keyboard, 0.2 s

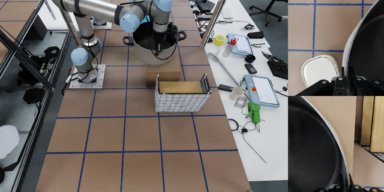R 87 659 706, -1 100 1, 5 1 -100, 9. L 75 659 1000, 23 97 1, 5 0 -100, 9. Camera 985, 1 86 51, 100 -1 0

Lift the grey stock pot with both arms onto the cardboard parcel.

R> d9 s8 x9 L> d9 s7 x9
